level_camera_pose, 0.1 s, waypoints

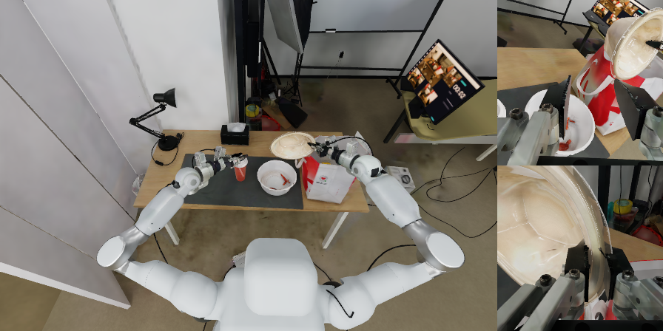R 304 786 781, -56 30 77, 82 6 57, 13. L -26 790 705, 75 23 62, 65 -42 -63, 40. Camera 1179, 0 78 63, 100 0 0
R576697445444530577582506557013 L493698426575523562565458437040

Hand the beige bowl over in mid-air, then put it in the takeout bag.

R584693448447528580583499556009 L491697425575523562565458437040
